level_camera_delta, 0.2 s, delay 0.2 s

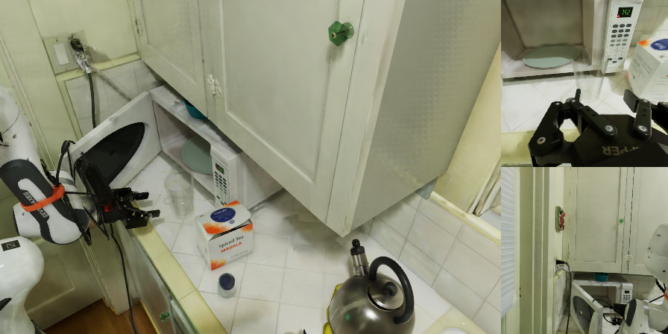R -280 838 812, 78 35 52, 54 2 -84, 74. Camera 944, 0 65 76, 100 0 0

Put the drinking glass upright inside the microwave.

R511543527506495484511
